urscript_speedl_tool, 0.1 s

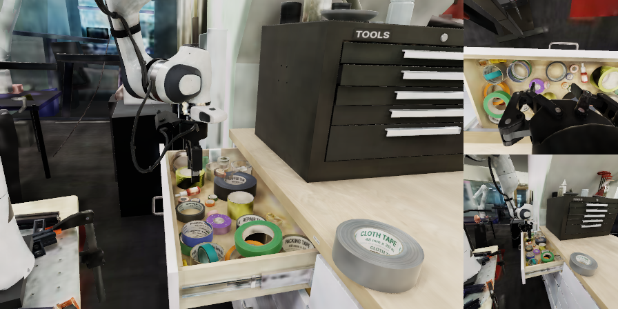R -94 365 793, 0 100 0, -24 0 97, 87. Camera 355, 2 35 94, 100 -5 0

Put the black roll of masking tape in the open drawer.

speedl(in_tool([0.000, 0.000, 0.000, 0.00, 0.00, 0.00]), a=5)
rq_move(0)
